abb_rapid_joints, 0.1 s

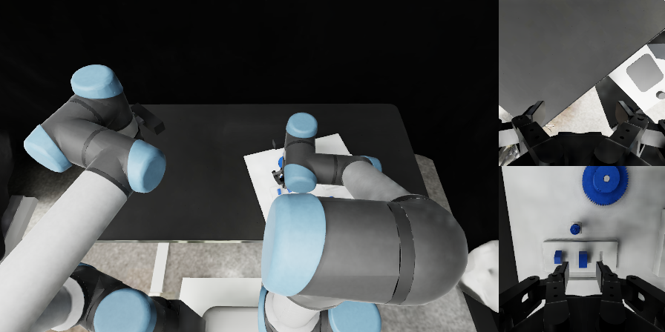R joints -186 -87 131 -133 -90 -22, 416 -156 71, -1 0 -100, 28 -96 0, 34. L joints -204 -116 117 -89 -90 17, 326 253 288, -4 2 -100, -66 -75 1, 85. Camera -81 -32 942, 54 1 -84, 0 -100 -1
T_ROB_R: MoveAbsJ [-185.7,-87.0,130.7,-133.2,-90.0,-21.6], vmax, fine, tool0;
T_ROB_R: g_MoveTo 34.1;
T_ROB_L: MoveAbsJ [-203.9,-115.6,117.0,-88.8,-90.0,17.4], vmax, fine, tool0;
T_ROB_L: g_MoveTo 84.9;

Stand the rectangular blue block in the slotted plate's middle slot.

T_ROB_R: MoveAbsJ [-185.8,-88.9,129.6,-130.8,-89.9,-21.7], vmax, fine, tool0;
T_ROB_R: g_MoveTo 75.2;
